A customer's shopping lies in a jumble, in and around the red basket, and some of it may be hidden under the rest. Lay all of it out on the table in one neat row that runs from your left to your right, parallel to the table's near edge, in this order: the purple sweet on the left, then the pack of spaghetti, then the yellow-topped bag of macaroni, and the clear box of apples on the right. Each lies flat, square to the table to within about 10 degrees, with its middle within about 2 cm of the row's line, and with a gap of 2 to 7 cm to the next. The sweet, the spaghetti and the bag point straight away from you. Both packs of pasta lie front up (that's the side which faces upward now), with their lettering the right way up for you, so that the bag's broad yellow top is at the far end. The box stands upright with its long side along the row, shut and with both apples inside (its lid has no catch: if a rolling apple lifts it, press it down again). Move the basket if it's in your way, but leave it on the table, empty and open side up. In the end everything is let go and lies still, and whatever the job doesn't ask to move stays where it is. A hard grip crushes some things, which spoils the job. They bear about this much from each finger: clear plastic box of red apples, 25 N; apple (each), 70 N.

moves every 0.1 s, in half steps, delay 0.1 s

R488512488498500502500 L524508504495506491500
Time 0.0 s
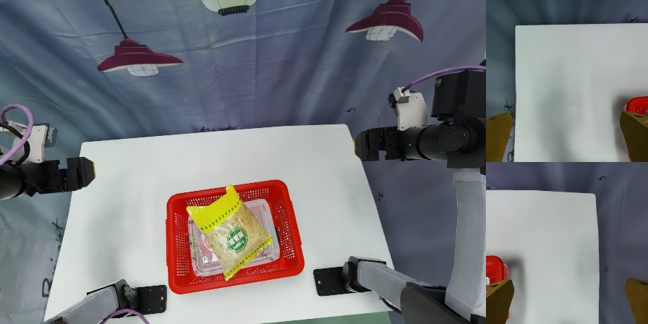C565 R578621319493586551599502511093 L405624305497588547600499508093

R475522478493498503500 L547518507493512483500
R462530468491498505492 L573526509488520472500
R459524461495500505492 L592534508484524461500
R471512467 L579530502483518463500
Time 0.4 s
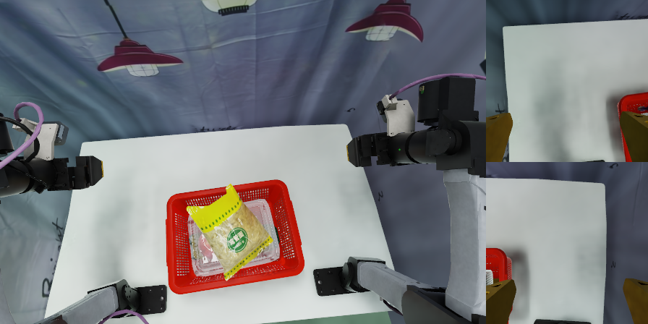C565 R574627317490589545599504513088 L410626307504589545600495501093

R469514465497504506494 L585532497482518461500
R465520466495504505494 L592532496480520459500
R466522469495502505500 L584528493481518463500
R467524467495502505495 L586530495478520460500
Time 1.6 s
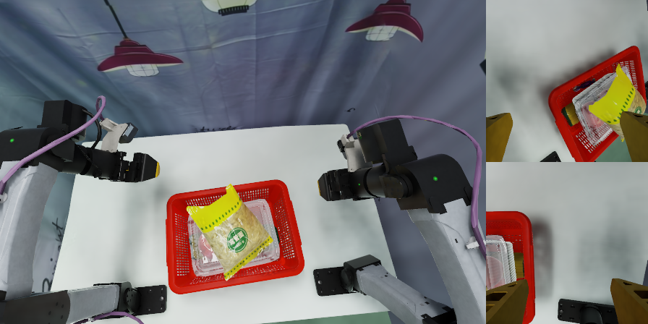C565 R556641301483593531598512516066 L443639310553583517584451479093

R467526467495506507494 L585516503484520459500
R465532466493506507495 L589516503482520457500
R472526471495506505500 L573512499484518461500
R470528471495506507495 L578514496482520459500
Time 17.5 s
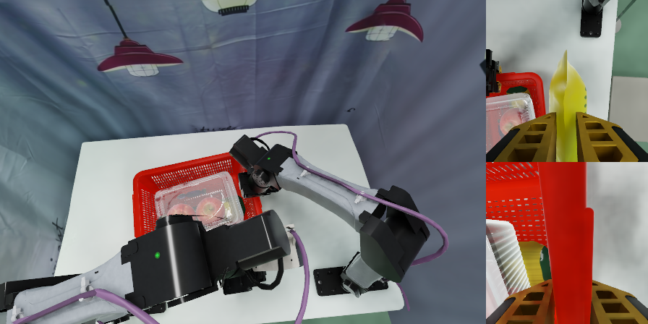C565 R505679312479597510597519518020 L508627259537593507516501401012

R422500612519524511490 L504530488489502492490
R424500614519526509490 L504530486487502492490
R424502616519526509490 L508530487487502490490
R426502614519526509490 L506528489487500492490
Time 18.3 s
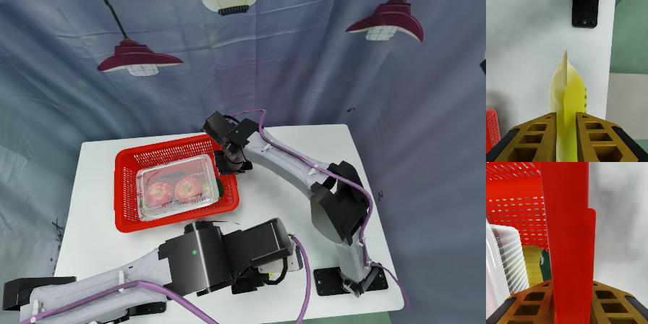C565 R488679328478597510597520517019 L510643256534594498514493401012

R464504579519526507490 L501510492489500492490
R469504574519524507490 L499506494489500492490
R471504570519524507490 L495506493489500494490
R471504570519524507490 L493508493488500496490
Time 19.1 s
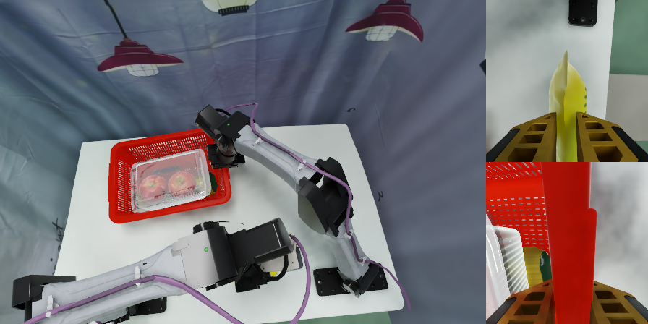C565 R483679333478597510597520516019 L511650256535594495514489402012

R478504563519524507490 L491496493490500497490
R480504564519524507490 L491494493490500497490
R480504564519524507490 L489494492490500497490
R480504564519524507490 L489494492492500497490
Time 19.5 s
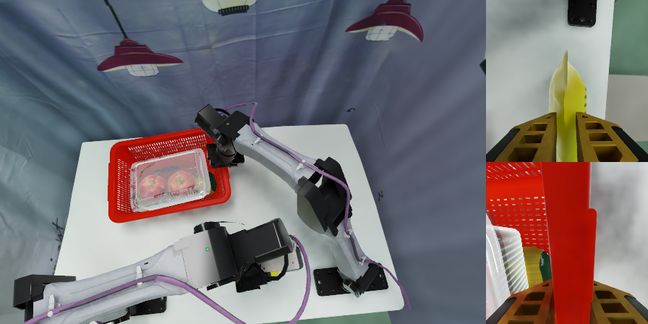C565 R483679333478597510597520516019 L511650255535593494514488402012

R483504558517524507490 L489494492492500497490
R486504554517522507490 L489494492494500497490
R488504553517522507490 L493492495
R488504553517522507490 L497494495
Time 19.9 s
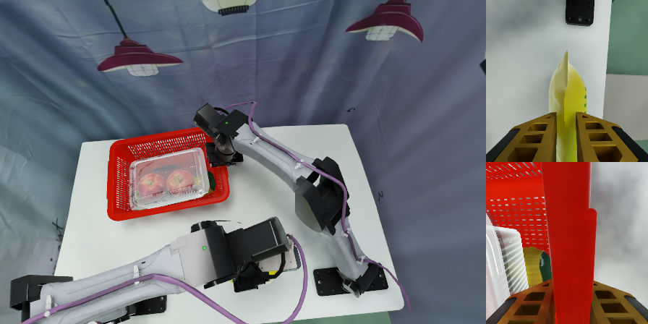C565 R482679334478597511597520515019 L510650255536593492514486402012

R488504553517522505490
R488504553517522505490
R488504553517522507490
R488504551517522507490
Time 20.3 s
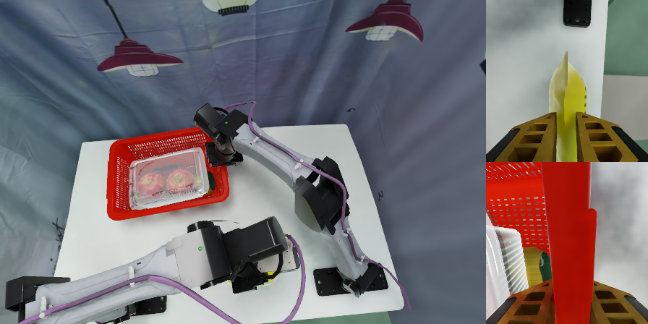C565 R482679334478597511597520515019 L510649254537592491514485402012

R489504549517520505490
R489504549516520504490
R489504549517520505490
R491504549516520504490
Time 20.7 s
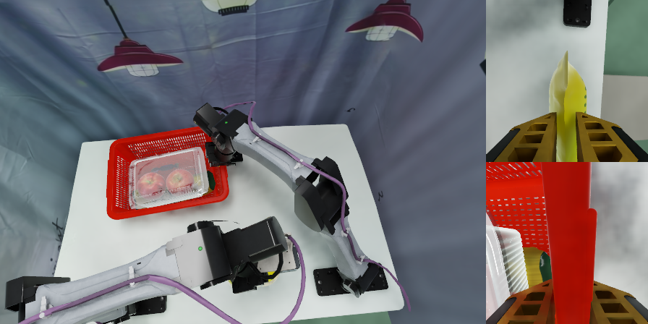C565 R482679335478597511597520514019 L510649254537592491514485402012

R491504547516518504490
R491504545516518504490
R491504543516516504490
R491504543516514504490
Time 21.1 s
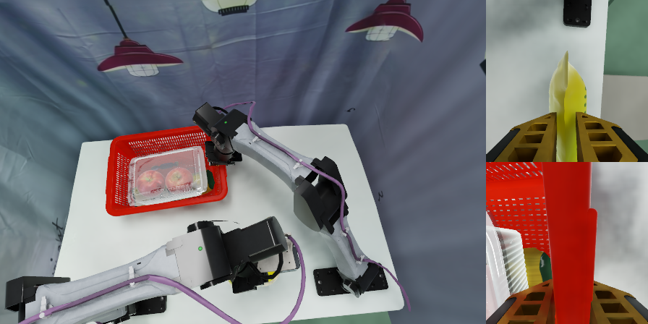C565 R481679335478597512597520512019 L510649254537592491514485402012

R492504541516514504490
R492504541516514504490
R494504542516514504490
R494504542516514504490
R494504542516514504490
R492504541516514504490
R492504541516514504490
R492504541516514504490
R500500500500500500490 L500500500
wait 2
R497500504
R497500504502500500530
R497500504502500500530
R496498501502498502524
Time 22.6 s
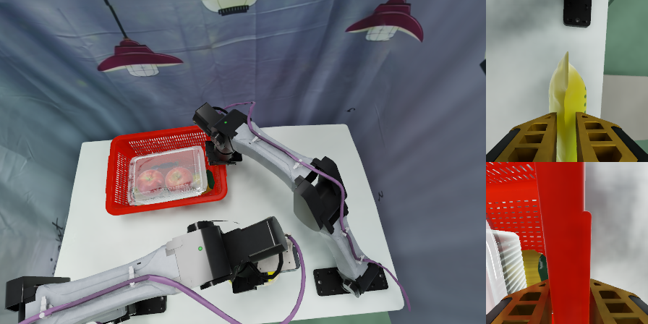C565 R482679336479597513598520510024 L510649254537592491514485402012

R480484487496490512500
R478482485496488512500
R478482485496488512500
R480482485496488512500
R486458484497490510500
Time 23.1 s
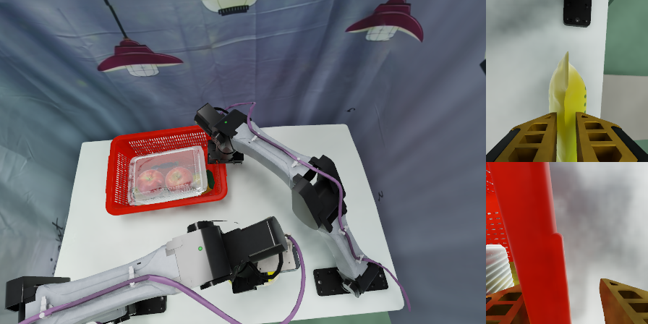C565 R484681338484597515599516506048 L510649254537593491514485402012

R494434483498492510500
R509412483499494508500
R521396481499496506500
R549398483504502511509
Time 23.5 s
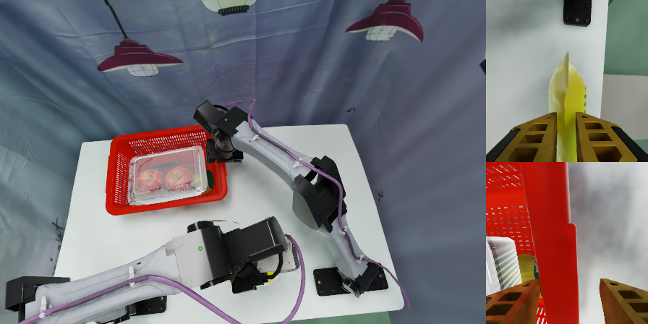C565 R484677337482597514598517509048 L510650254537593491514485402012

R573404487508508515509
R578420490510512516500
R572434505515512521508 L517508505
R561450511519512523508 L531516507
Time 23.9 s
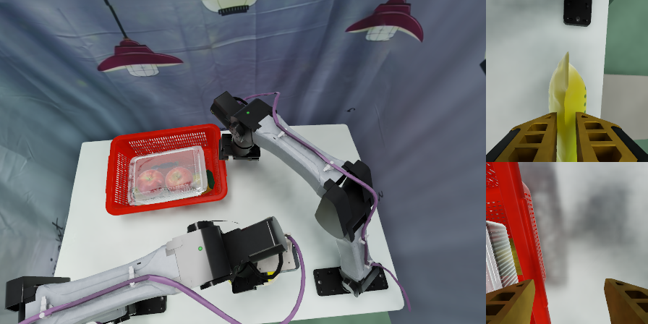C565 R497666334481597515598518504058 L510650254536593491514485402012

R561458511517512523505 L543524509
R562450516521512523509 L547534511
R560444519522512526509 L553536512
R560446517522512526505 L555534512503500492490
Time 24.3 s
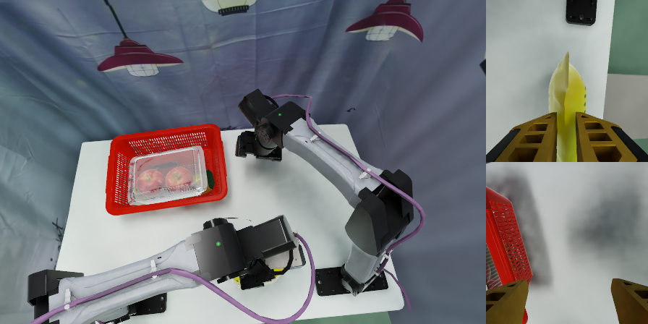C565 R511664334478595521597523496070 L514654256533594490515484402012

R562446518522510526509 L543528521494500489490
R562450516523510524508 L530524527485500490490
R562450516523510524500 L522518530479502489490
R563450514525510522509 L516524541471504490490
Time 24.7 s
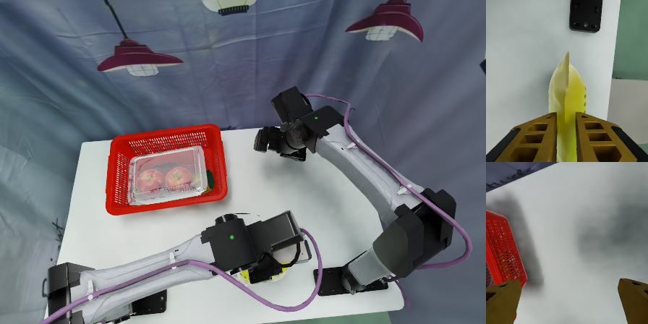C565 R525659335474592530594531488080 L517658258534593488517481403012

R562450516525508522509 L515526545467508489490
R558452515523508522505 L510528542465508489490
R548454515523506520500 L504536543459510490490
R541456512521504519500 L499542546453512489490
